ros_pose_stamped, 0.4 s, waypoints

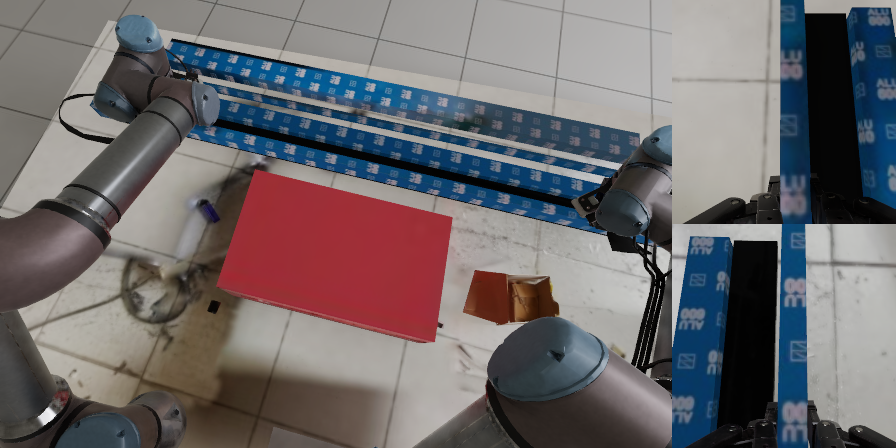R 746 -564 120, 0 -23 -97, -100 -3 1, 25. L 717 555 121, 0 23 -97, 100 2 0, 25. Camera 277 -36 938, 32 9 -94, 28 -96 0
right_pose: {position: {x: 0.7463, y: -0.5641, z: 0.1197}, orientation: {x: 0.713, y: -0.692, z: 0.081, w: 0.083}}
right_gripper: {position: 0.0254}
left_pose: {position: {x: 0.7165, y: 0.5548, z: 0.1207}, orientation: {x: -0.694, y: -0.711, z: -0.081, w: 0.081}}
left_gripper: {position: 0.0254}

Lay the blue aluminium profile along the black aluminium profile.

right_pose: {position: {x: 0.7437, y: -0.5619, z: 0.0759}, orientation: {x: 0.713, y: -0.691, z: 0.081, w: 0.082}}
right_gripper: {position: 0.0000}
left_pose: {position: {x: 0.7142, y: 0.5571, z: 0.0764}, orientation: {x: -0.694, y: -0.711, z: -0.080, w: 0.080}}
left_gripper: {position: 0.0000}
